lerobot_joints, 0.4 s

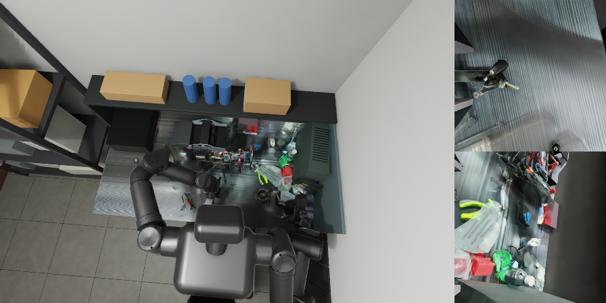R joints 53 -7 -41 -158 -23 49 31, 257 -326 222, 79 23 -57, 26 -97 -3, 107. L joints 97 153 52 -115 -33 -2 -59, 242 55 34, 0 1 -100, 23 97 1, 51. Camera 65 -19 1357, 32 1 -95, 8 -100 2
{"right_j1.pos": 52.8, "right_j2.pos": -7.4, "right_j3.pos": -40.8, "right_j4.pos": -158.4, "right_j5.pos": -23.2, "right_j6.pos": 48.9, "right_j7.pos": 31.4, "right_grip.pos": 100, "left_j1.pos": 96.9, "left_j2.pos": 152.6, "left_j3.pos": 52.2, "left_j4.pos": -115.3, "left_j5.pos": -32.7, "left_j6.pos": -2.4, "left_j7.pos": -58.9, "left_grip.pos": 48}

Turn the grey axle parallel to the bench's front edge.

{"right_j1.pos": 52.8, "right_j2.pos": -7.4, "right_j3.pos": -40.8, "right_j4.pos": -158.4, "right_j5.pos": -23.2, "right_j6.pos": 48.9, "right_j7.pos": 31.4, "right_grip.pos": 100, "left_j1.pos": 97.8, "left_j2.pos": 153.2, "left_j3.pos": 51.8, "left_j4.pos": -113.8, "left_j5.pos": -33.3, "left_j6.pos": -2.6, "left_j7.pos": -58.0, "left_grip.pos": 47}
